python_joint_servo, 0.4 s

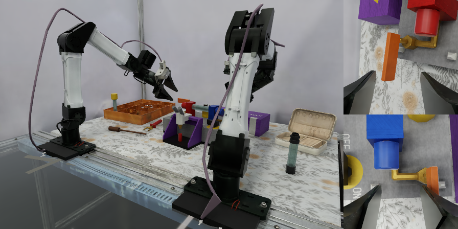R joints 3 110 86 -51 -52 -71, 398 -172 135, 14 80 -59, 99 -16 2, 46. L joints -14 95 61 -3 44 73, 416 113 165, 41 -80 -44, -75 -2 -66, 53. Camera -482 -471 350, 81 53 -26, 55 -84 -1
right.servo_j([0.046, 1.913, 1.503, -0.893, -0.904, -1.240])
right.gripper.move(0.046)
left.servo_j([-0.245, 1.653, 1.063, -0.045, 0.768, 1.268])
left.gripper.move(0.053)

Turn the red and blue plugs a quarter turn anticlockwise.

right.servo_j([0.066, 1.903, 1.497, -0.916, -0.918, -1.236])
left.servo_j([-0.293, 1.719, 1.003, 0.079, 0.858, 1.339])
left.gripper.move(0.055)
